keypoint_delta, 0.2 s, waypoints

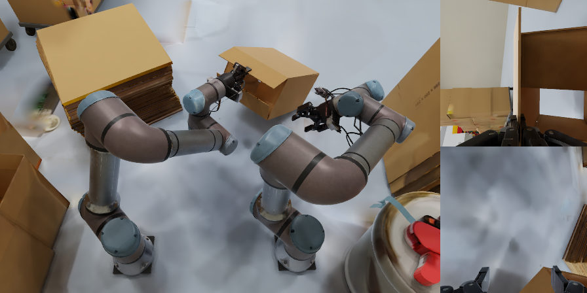R 325 963 775, -62 77 16, -74 -64 19, 76. L 116 840 946, 66 16 73, -11 99 -12, 4. Camera 1211, 1 82 57, 100 -1 0

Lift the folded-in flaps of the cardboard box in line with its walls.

R500500507503503500497497501 L487515485501492501500500499
